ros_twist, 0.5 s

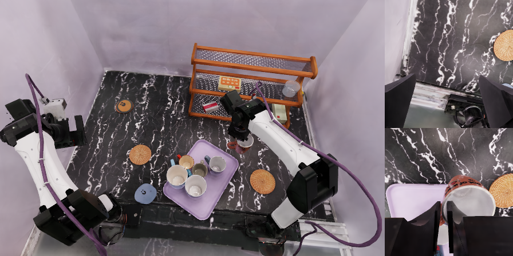R 315 -152 162, 39 -23 -89, -48 -88 2, 6. L 199 454 222, 49 13 -86, 27 -96 1, 89. Camera -93 7 893, 50 3 -86, 9 -100 1

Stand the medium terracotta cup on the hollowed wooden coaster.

right_twist: {linear: {x: -0.033, y: -0.107, z: 0.002}, angular: {x: 0.01, y: 0.01, z: -0.03}}
right_gripper: {position: 0.000}
left_twist: {linear: {x: 0.000, y: 0.000, z: 0.000}, angular: {x: 0.00, y: 0.00, z: 0.00}}
left_gripper: {position: 0.090}
